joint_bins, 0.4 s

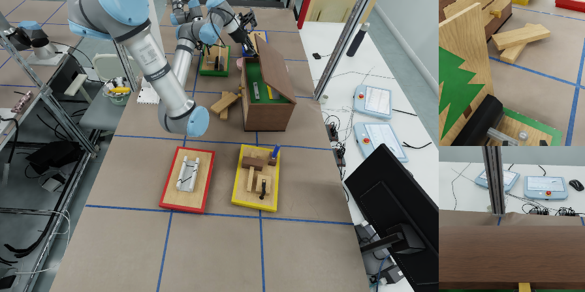R joints 36 -49 119 -102 79 62, 545 -118 358, 64 5 -77, 7 -100 0, 14. L joints -11 -81 -113 -164 -84 -17, 265 232 125, 29 -65 -71, -91 -41 0, 36. Camera 415 -1131 1006, -2 57 -82, 100 5 1

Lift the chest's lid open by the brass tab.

135 135 124 126 134 124 0 128 128 128 128 128 128 106
